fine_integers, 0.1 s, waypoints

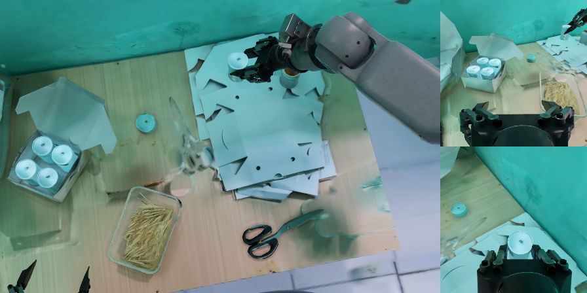R 678 -37 87, 32 56 -77, 87 -50 0, 40. L 303 344 125, 79 -20 -57, -25 -97 -2, 97. Camera 170 70 1128, 30 -4 -95, -14 -99 0
67802,-3665,8684,-23093,-13388,-8384,4010,30285,34389,12496,26733,-3577,13959,9660

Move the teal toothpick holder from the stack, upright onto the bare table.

66020,-5390,9276,-23036,-13348,-8504,2903,30285,34388,12496,26733,-3577,13959,9660
